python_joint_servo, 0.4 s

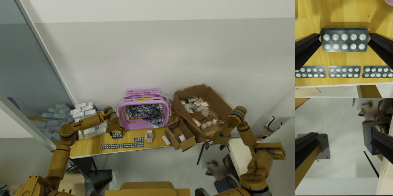R joints -55 33 89 -114 75 136 46, 358 -466 134, -2 0 -100, -1 -100 0, 91. L joints 2 73 17 -59 -95 74 -59, 544 254 21, 4 0 -100, 4 -100 0, 83. Camera -84 -6 1234, 65 0 -76, -1 -100 -1
right.servo_j([-0.952, 0.584, 1.547, -1.992, 1.314, 2.373, 0.799])
right.gripper.move(0.091)
left.servo_j([0.033, 1.268, 0.301, -1.028, -1.653, 1.283, -1.033])
left.gripper.move(0.083)

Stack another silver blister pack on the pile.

left.servo_j([0.039, 1.271, 0.303, -1.025, -1.652, 1.278, -1.025])
left.gripper.move(0.091)
